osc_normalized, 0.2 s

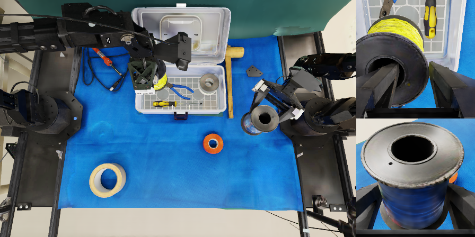R -22 -244 132, -74 62 -28, 64 77 0, 59. L 89 86 186, -1 -11 -99, -100 0 1, 26. Camera -139 10 680, 21 0 -98, 1 -100 0

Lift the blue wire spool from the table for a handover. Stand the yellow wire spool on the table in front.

[-0.002, 0.003, 0.000, 0.001, -0.005, 0.001, 0.44, 0.000, 0.000, 0.000, 0.002, 0.003, 0.001, 1.00]
